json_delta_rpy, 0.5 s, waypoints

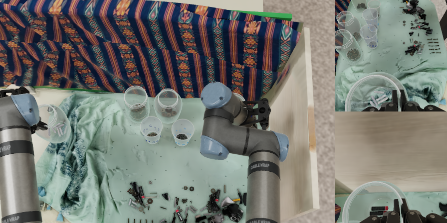R 523 -281 235, 0 -52 -85, -100 0 0, 6. L 447 358 364, 0 -52 -85, -100 0 0, 7. Camera 72 -32 1459, 38 3 -92, 8 -100 0

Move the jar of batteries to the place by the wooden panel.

{"right": {"position": {"x": 0.1, "y": 0.2, "z": -43.9}, "rotation": {"roll": 0.0, "pitch": 0.1, "yaw": 0.0}, "grip": 0.01}, "left": {"position": {"x": -0.3, "y": 0.6, "z": 0.2}, "rotation": {"roll": 0.6, "pitch": 0.0, "yaw": 0.8}, "grip": 0.00}}
